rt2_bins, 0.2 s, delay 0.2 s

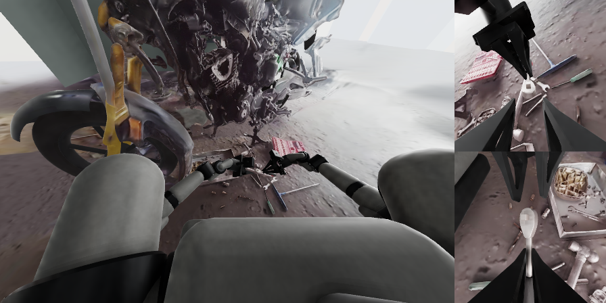R 463 -140 196, -11 81 -58, 99 14 0, 7. L 452 -67 227, 13 -86 -49, -91 10 -41, 33. Base. Camera 67 59 750, 70 0 -71, 0 -100 0

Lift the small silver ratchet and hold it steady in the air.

0 128 128 128 128 128 128 255 128 124 126 128 128 128 159 128 128 128
